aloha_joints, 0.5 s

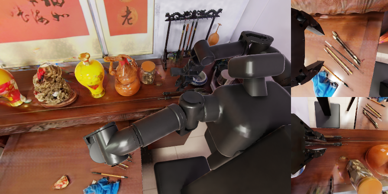R joints -96 -6 96 -96 -83 71 -3, 389 116 312, 17 21 -96, 98 0 18, 31. L joints 97 67 37 -94 -10 5 -11, 65 660 110, 19 23 -96, -95 -19 -23, 103. Camera -285 424 1173, 58 -7 -81, -12 -99 0
[1.698, 1.173, 0.649, -1.646, -0.170, 0.091, -0.191, 1.00, -1.668, -0.098, 1.681, -1.677, -1.445, 1.237, -0.057, 0.30]

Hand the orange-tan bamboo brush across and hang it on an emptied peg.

[2.072, 1.505, 0.525, -1.418, -0.225, -0.089, 0.142, 1.00, -1.668, -0.098, 1.681, -1.677, -1.445, 1.237, -0.057, 0.31]
